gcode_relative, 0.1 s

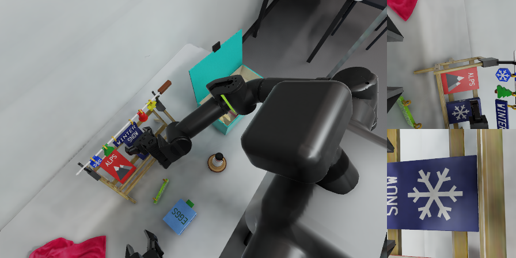R 563 50 125, 79 -3 -61, 3 100 0, 100. L 264 327 207, 80 -22 -56, -25 -97 2, 59. Camera 135 202 989, 26 -35 -90, -81 -58 0

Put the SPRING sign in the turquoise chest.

T1 G91 G1 X-12.8 Y3.0 Z15.8 A-1.0 B0.6 C4.3 S91.5
T2 G91 G1 X0.0 Y0.0 Z0.0 A0.0 B0.0 C0.0 S60.3
